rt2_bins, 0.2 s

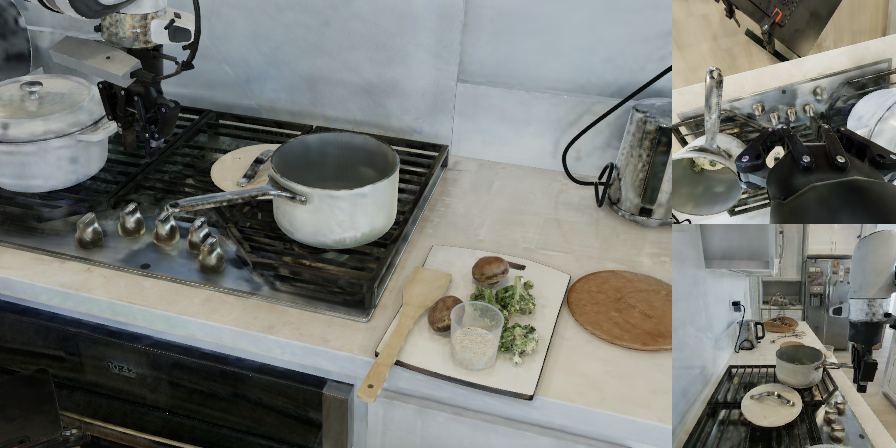R 395 298 189, -8 3 -100, -53 85 7, 39. Camera 198 -799 724, 36 77 -53, 90 -43 0

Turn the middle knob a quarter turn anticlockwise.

0 132 135 107 127 124 140 140
